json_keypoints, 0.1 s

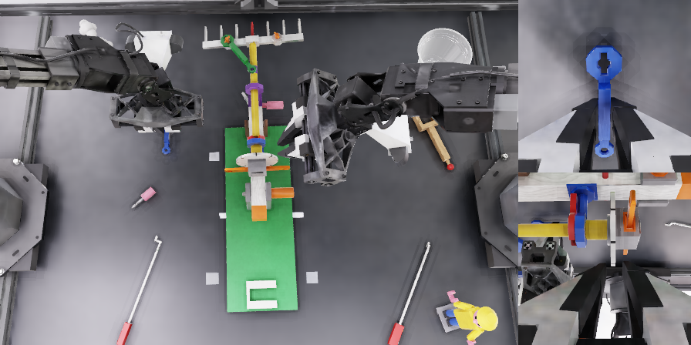R 71 -36 171, -1 58 -82, -100 -3 -1, 12. L 156 168 21, -1 2 -100, 1 -100 -2, 8. Camera -156 -7 800, 29 1 -96, -1 -100 -1
{"right": {"points": [71.7, -105.1, 268.6, 86.6, -35.3, 170.8, 54.8, -36.2, 170.5]}, "left": {"points": [157.9, 166.2, 141.4, 156.4, 154.6, 21.2, 156.3, 182.1, 21.6]}}

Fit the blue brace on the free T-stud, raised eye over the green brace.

{"right": {"points": [71.6, -105.2, 268.7, 86.9, -35.3, 171.0, 54.3, -36.2, 170.6]}, "left": {"points": [159.5, 163.4, 171.1, 159.1, 153.5, 51.1, 159.0, 173.5, 51.1]}}
